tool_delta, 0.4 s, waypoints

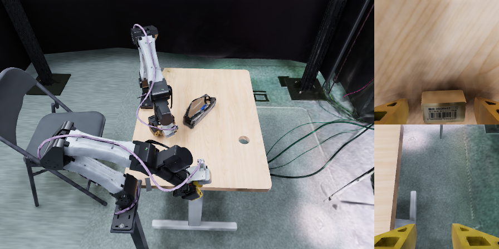R 41 814 462, 69 72 -2, -4 1 -100, 29. L -115 940 841, -1 100 1, -84 0 -55, 54. Camera 953, 0 73 68, 100 0 0

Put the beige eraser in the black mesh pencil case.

R500500500500500500501 L499500502500499500496
